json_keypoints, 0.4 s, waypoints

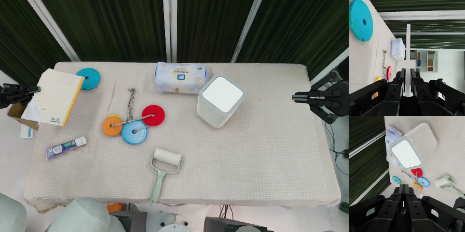R 400 -293 367, 32 68 -66, -83 -12 -54, 1. L 476 562 156, 39 -92 -9, 3 -9 100, 8. Camera 113 18 871, 38 3 -92, 7 -100 0
{"right": {"points": [360.9, -375.1, 446.1, 408.6, -291.9, 373.2, 390.9, -294.5, 361.7]}, "left": {"points": [429.4, 672.1, 167.5, 476.0, 560.7, 170.3, 475.3, 563.2, 142.4]}}

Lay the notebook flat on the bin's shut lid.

{"right": {"points": [360.7, -375.1, 446.0, 408.4, -292.0, 372.9, 391.4, -294.5, 361.8]}, "left": {"points": [423.0, 659.8, 174.9, 471.4, 549.6, 174.0, 470.6, 551.2, 154.1]}}
